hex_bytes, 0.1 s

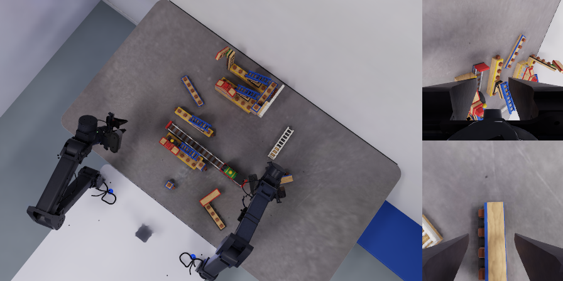R 286 1464 23, 48 87 13, 19 4 -98, 60. L -359 1343 237, 59 70 41, 31 -66 68, 40. Camera 1526, -1 99 13, 100 1 0

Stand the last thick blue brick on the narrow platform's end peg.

7EF7FA8497F58087DC5148008008008008008008BB
